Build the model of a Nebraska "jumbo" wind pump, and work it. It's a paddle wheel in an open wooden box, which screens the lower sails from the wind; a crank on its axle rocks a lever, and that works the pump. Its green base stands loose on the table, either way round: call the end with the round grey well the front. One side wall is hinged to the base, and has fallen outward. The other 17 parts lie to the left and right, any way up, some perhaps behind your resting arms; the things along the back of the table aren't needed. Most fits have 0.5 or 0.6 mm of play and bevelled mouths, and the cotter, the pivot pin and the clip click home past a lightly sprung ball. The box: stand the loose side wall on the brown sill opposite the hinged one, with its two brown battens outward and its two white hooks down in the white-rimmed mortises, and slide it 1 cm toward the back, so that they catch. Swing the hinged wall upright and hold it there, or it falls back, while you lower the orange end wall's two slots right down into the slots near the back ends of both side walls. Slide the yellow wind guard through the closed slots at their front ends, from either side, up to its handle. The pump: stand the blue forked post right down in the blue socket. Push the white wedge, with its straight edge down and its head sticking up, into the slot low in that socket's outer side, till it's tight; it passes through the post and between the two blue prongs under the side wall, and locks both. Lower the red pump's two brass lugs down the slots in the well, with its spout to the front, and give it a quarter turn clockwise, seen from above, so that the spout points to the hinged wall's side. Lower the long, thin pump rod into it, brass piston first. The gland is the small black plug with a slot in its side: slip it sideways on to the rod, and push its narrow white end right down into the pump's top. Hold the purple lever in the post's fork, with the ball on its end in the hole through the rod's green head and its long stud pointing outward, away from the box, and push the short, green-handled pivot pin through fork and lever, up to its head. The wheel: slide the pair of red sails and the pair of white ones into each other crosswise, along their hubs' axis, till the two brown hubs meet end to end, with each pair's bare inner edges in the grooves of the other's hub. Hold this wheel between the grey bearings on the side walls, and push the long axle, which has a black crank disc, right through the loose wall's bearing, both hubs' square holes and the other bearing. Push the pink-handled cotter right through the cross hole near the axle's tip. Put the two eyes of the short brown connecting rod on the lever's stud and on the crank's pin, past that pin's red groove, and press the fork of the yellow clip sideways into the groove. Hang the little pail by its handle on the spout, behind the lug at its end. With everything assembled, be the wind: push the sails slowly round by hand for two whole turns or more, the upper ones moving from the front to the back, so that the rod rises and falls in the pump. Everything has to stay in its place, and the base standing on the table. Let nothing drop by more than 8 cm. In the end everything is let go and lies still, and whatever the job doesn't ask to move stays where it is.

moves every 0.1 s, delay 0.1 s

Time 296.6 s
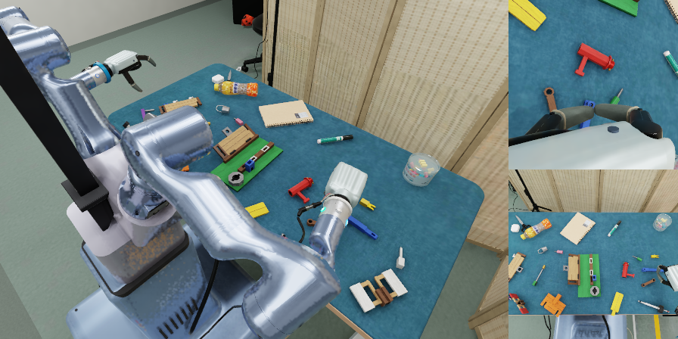C548 R547651377484583553548459578000e504588281 L395640499556580522539451578100e338573446

R498505500
R499502501
hold
hold
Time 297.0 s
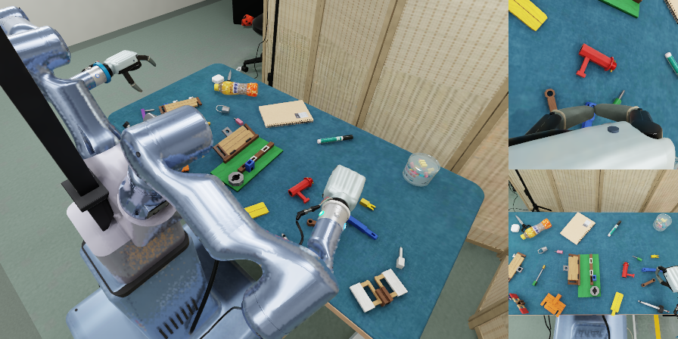C548 R546653377485583554548459578000e503590281 L395640499556580522539451578100e338573446

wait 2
Re490509496
Re479518491
R502501498
R502501498
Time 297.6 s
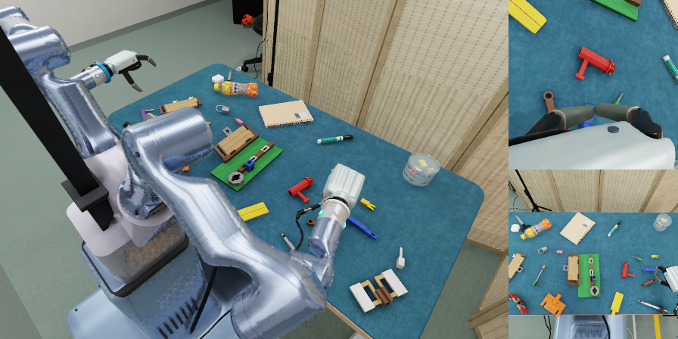C548 R546653377485583554547458578000e500593280 L395640499556580522539451578100e338573446

R502500499
hold
hold
hold
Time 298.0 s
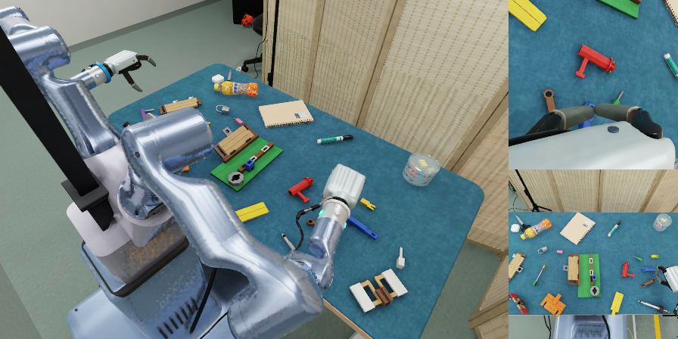C548 R546652377485583554547458578000e499593280 L395640499556580522539451578100e338573446

hold
hold
L510505490501506502500
L520510480502511504500
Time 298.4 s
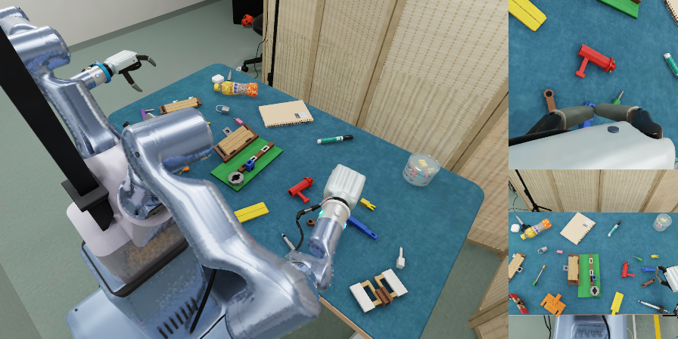C548 R546652377485583554547458578000e499594280 L395641498556580521541451577100e338573446

L524511477502512505500
L524510478502512505493
L525511476502514505493
L524511477502513504500
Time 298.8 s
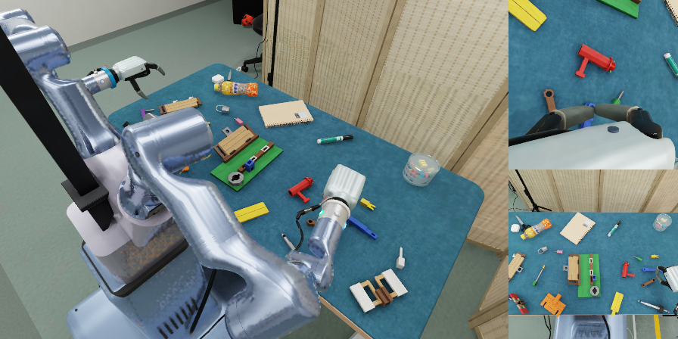C548 R546652377485583554547458578000e499594279 L405645488553584514558453566094e340575448

L523512478503512504500
L525512476503513505500
L524511477502513505500
L524510477501513504493
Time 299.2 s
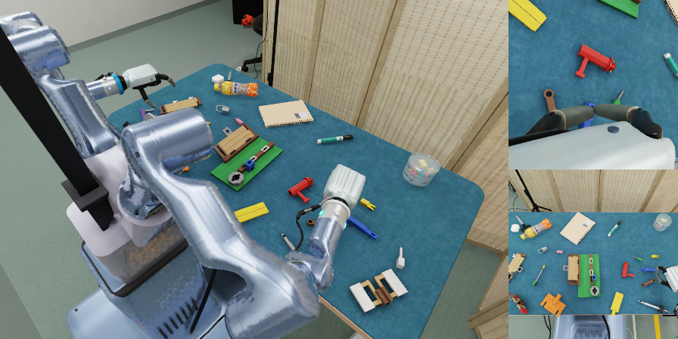C548 R546652377485583554547458578000e499594279 L414649480549587509571455553094e344577451

L525512476502513505493
L524511477502512505500
L524511476502513504500
L525512475502514505500
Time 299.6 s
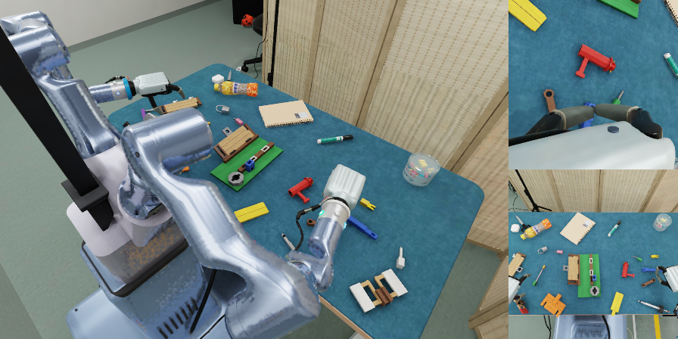C548 R546652377485583554547458578000e499594279 L423654471544590504582458539087e349578454

L524511477502513505500
L524510477502513504493
L525511475502513505493
L523511476502512505500
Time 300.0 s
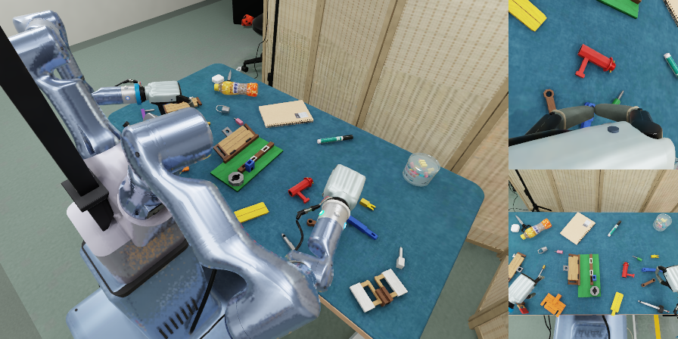C548 R546652377485583554547458578000e499594279 L432659462537593500591464522080e355578457

L524510476502513504500
L525512475503514505500
L524511476503513505500
L524510476502513505493
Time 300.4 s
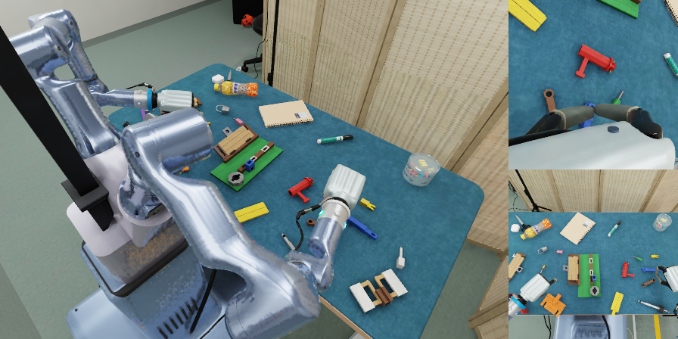C548 R546652377485583554547458578000e499594279 L441663453530595497595470504080e363579460

L525511475502513505493
L523510477502512504500
L524510476502513505500
L525511476503514505500
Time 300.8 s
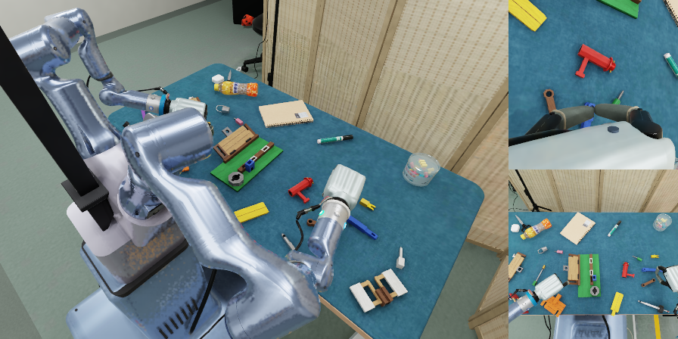C548 R546652377485583554547458578000e499594279 L450668444523597495596477487073e372579463

L525509478503513504500
L524510477502512505500
L525511476502513505500
L524510477503513504500
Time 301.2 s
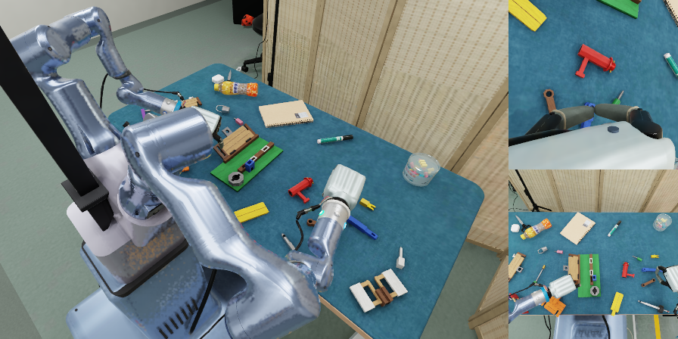C548 R546652377485583554547458578000e499594279 L459672435515599495594484469073e384579464

L524511477503513504500
L525511475503513505500
L524510476503513505500
L524510475503513505500
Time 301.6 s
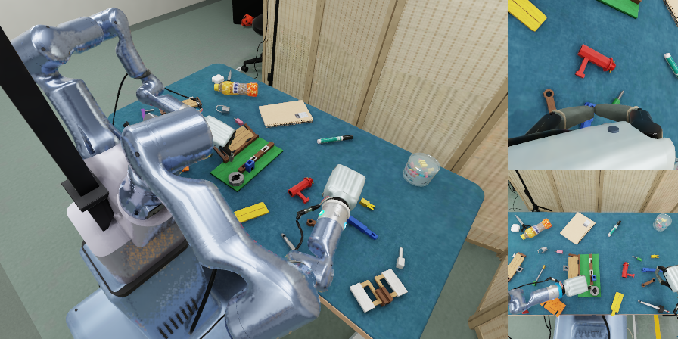C548 R546652377485583554547458578000e499594279 L469676426508600496588492453073e399579462

L523511477503514504500
L521510478503513504500
L514507486503508502500
L508510491502505501500
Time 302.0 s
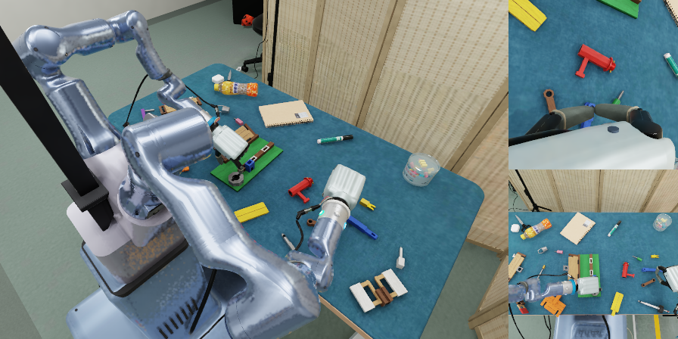C548 R546652377485583554547458578000e499594279 L477680419502600499580498440073e411580457

L504514494501503501500
L503514494501503501500
L503511494
L503509496500502501500
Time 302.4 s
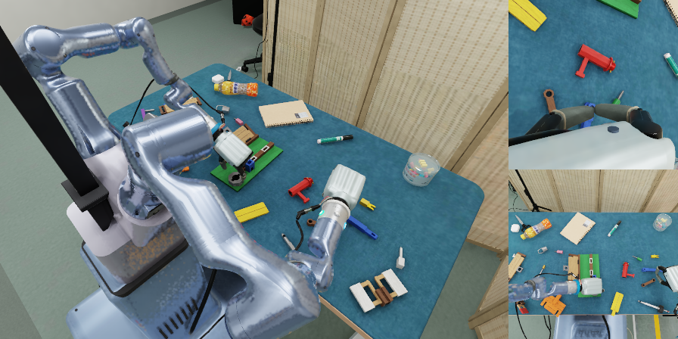C548 R546652377485583554547458578000e499594279 L478685417501600500579500438073e415583455

L502507496
L502507497501502500500
L502507497
L502507497500502500500
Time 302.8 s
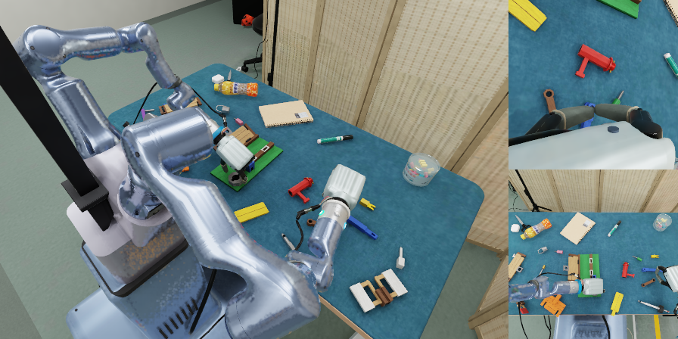C548 R546652377485583554547458578000e499594279 L479688416500600501578501437073e416585453

L501505497
L500502498
hold
hold
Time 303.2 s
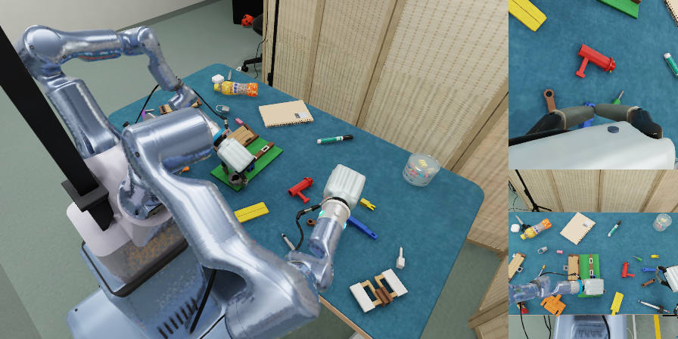C548 R546652377485583554547458578000e499594279 L479689416500600500577500436073e417587452

hold
L500500498500501500460
L500501498500501501460
L497499490500501500460
L494498481501502500460
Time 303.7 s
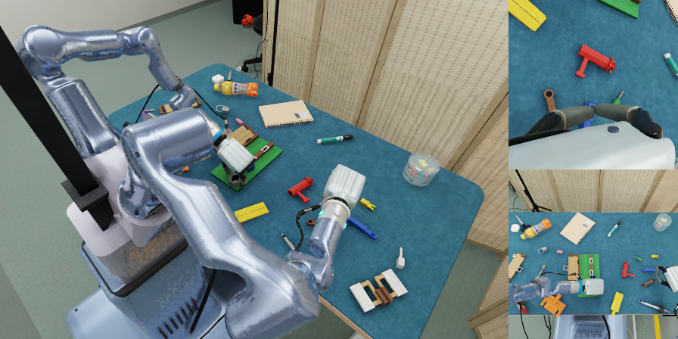C548 R546652377485583554547458578000e499594279 L479689415500600502576501435052e417586452

L490498474499502501460
L490498474
L491499476
L492499478498501500490
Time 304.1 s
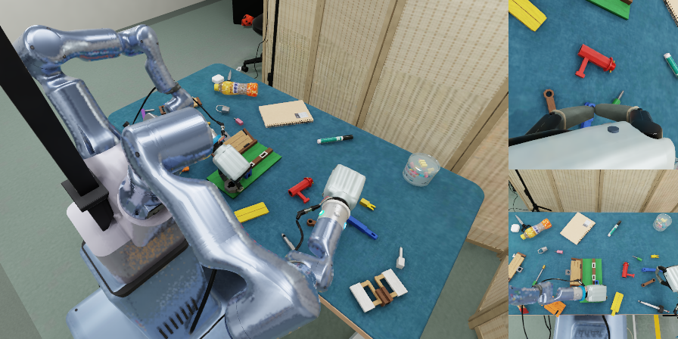C548 R546652377485583554547458578000e499594279 L475689406500600502575502434052e416587453

L494498484
L497498491499500500521
L500498496499500500521
L501498498499500500518
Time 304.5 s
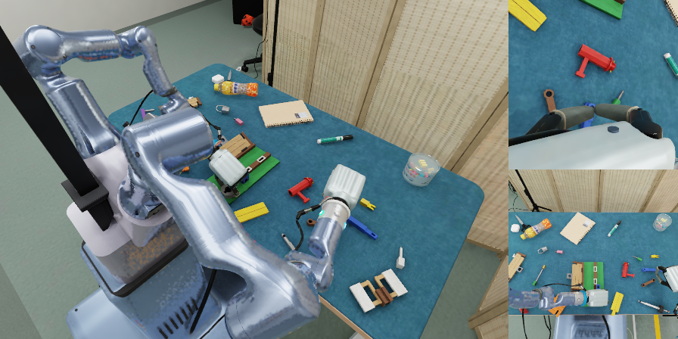C548 R546652377485583554547458578000e499594279 L474688402499600500574501433061e415587453

L501500500500500500506
hold
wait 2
L500486500
L500473500
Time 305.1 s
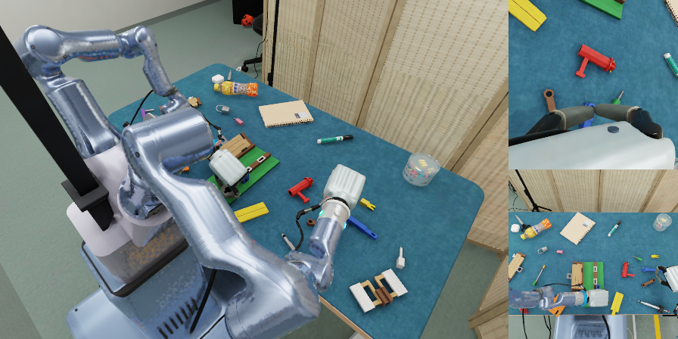C548 R546652377485583554547458578000e499594279 L473685401499600500574501433062e415585454

L502478501
L501492503
hold
hold
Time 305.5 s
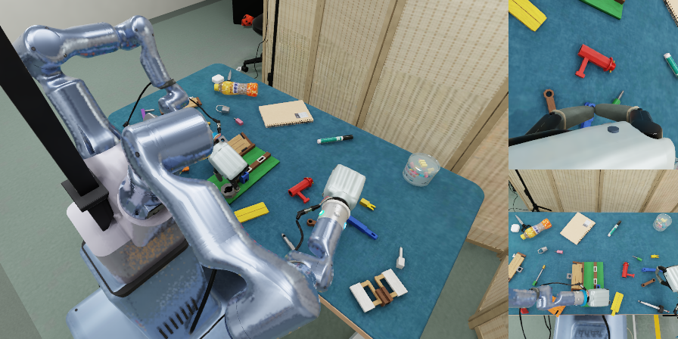C548 R546652377485583554547458578000e498594279 L474681402499600500574501433062e414582455

hold
Re490510498
Re479520497
R502501498e474525498
R502501498e478522500
